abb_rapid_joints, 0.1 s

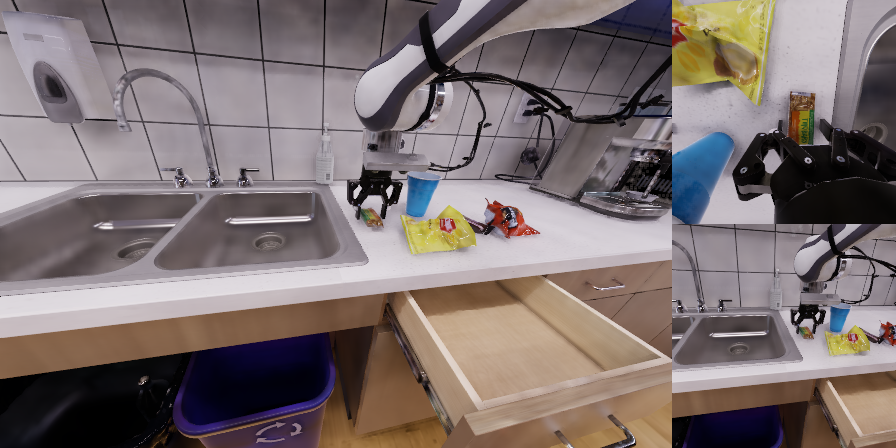R joints 10 54 6 -70 -5 124 19, 733 184 202, 0 1 -100, 7 100 1, 67. Camera 250 410 441, 86 -23 -46, -24 -97 5
MoveAbsJ [10.0,53.5,5.9,-70.3,-5.3,123.6,18.9], vmax, fine, tool0;
g_MoveTo 67.1;

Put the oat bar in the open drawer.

MoveAbsJ [10.4,53.9,5.5,-69.6,-5.5,123.4,19.2], vmax, fine, tool0;
g_MoveTo 26.2;
